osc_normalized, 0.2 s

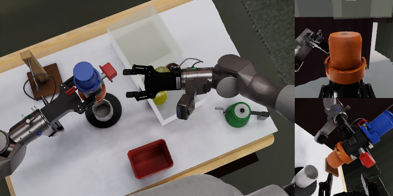R 406 -69 183, 35 93 -9, 64 -17 75, 62. L 426 27 230, 26 -97 -1, 97 26 0, 48. Camera 97 9 1214, 24 -10 -97, -39 -92 0

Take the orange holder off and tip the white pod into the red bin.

[-0.003, 0.029, -0.014, 0.042, 0.221, -0.054, -1.00, 0.001, 0.000, 0.002, 0.000, 0.000, 0.000, 0.04]
